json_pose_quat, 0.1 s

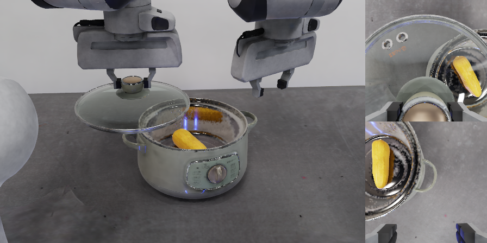R 351 -172 216, 0 0 -100, 51 -86 0, 59. L 367 110 228, 0 0 -100, 0 -100 0, 46. Camera -318 59 506, 88 -7 -48, -7 -100 0
{"right": {"position": [0.351, -0.172, 0.216], "rotation": [0.002, -0.964, -0.265, 0.001], "gripper": 0.059}, "left": {"position": [0.367, 0.110, 0.228], "rotation": [0.001, -1.000, 0.001, -0.001], "gripper": 0.046}}

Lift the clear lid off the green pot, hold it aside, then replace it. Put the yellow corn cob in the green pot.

{"right": {"position": [0.347, -0.205, 0.225], "rotation": [0.003, -0.964, -0.264, -0.001], "gripper": 0.060}, "left": {"position": [0.368, 0.075, 0.229], "rotation": [0.001, -1.000, 0.000, 0.000], "gripper": 0.039}}
